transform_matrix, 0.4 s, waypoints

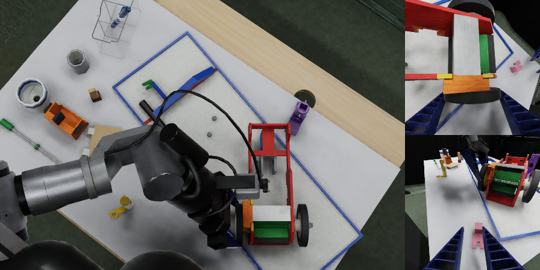R 158 -146 50, 40 87 -30, 91 -42 1, 32. L 269 3 59, 10 -63 -77, -77 -54 35, 84. Camera 146 -2 1197, 19 14 -97, 59 -81 0
right matrix: 0.115 0.908 0.404 0.158 0.274 -0.420 0.865 -0.146 0.955 0.011 -0.297 0.050; gripper: 0.032
left matrix: 0.636 -0.765 0.098 0.269 -0.554 -0.541 -0.632 0.003 0.537 0.348 -0.769 0.059; gripper: 0.084

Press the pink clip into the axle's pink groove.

right matrix: 0.144 0.888 0.436 0.151 0.249 -0.459 0.853 -0.151 0.958 -0.015 -0.288 0.037
left matrix: 0.637 -0.764 0.100 0.269 -0.553 -0.543 -0.631 0.003 0.537 0.347 -0.769 0.058; gripper: 0.043
